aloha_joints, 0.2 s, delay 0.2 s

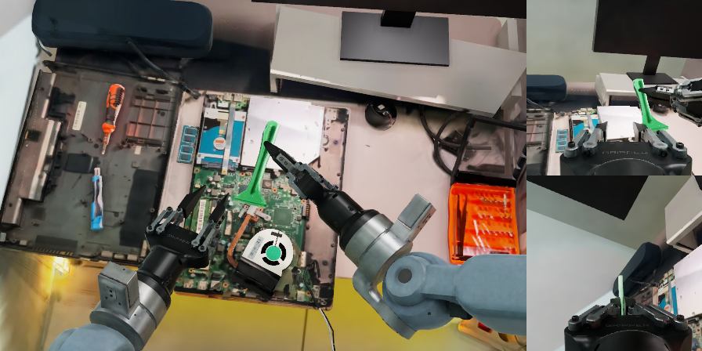R joints -7 40 -83 101 138 37 -24, 468 -36 166, 76 63 -19, 8 -38 -92, 6. L joints 84 -65 -9 -118 -21 16 -4, 400 47 160, 80 -45 -39, -42 -89 15, 35. Camera 114 -13 1063, 33 -1 -94, -4 -100 0
[1.462, -1.143, -0.150, -2.066, -0.364, 0.287, -0.074, 0.34, -0.116, 0.693, -1.446, 1.771, 2.405, 0.638, -0.421, 0.06]

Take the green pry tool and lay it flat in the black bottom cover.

[1.440, -1.145, -0.133, -2.090, -0.372, 0.332, -0.064, 0.35, -0.226, 0.734, -1.360, 1.733, 2.432, 0.669, -0.488, 0.00]
